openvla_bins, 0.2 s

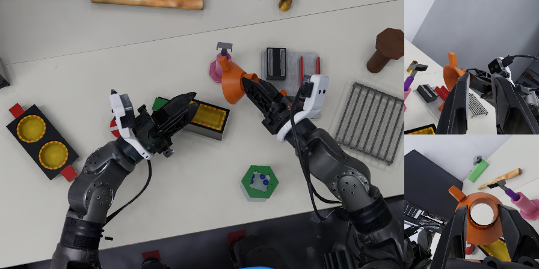R 84 -86 848, -61 -72 33, 56 -9 83, 29. L -19 -50 805, 79 -61 -11, 33 56 -76, 23. Camera 958, 0 -27 -96

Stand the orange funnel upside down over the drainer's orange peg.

139 127 143 129 168 97 49 128 128 128 128 128 128 73
